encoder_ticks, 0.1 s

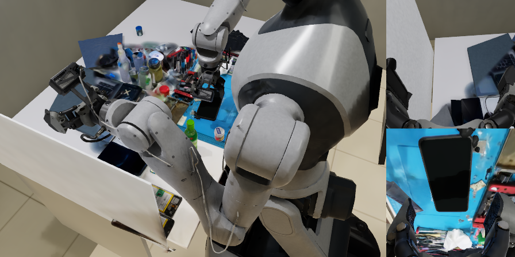R joints 28 -45 -43 -124 -14 -17 58, 278 -173 74, -3 3 -100, 99 10 -3, 98. L joints 78 -86 -94 -139 81 -1 -64, 479 249 339, 97 -5 -23, -5 -100 0, 121. Camera -18 567 868, 27 -56 -78, -90 -44 0
2364,1538,1557,633,1883,1859,2704,98,2939,1068,981,469,2972,2038,1317,121

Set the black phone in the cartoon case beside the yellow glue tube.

2356,1538,1548,633,1855,1833,2693,98,2939,1068,981,469,2972,2038,1317,121
